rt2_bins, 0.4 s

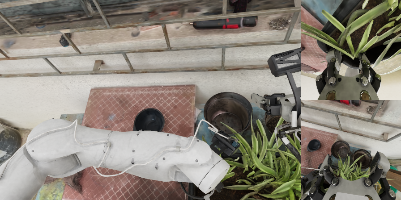R 457 -340 355, 79 22 -57, 28 -96 2, 120. L 273 -176 139, 6 -5 -100, -62 -79 0, 51. Camera 151 -202 872, 45 29 -85, 14 -96 -25

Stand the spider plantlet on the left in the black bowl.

0 128 128 128 128 128 128 0 128 128 128 129 126 129 168
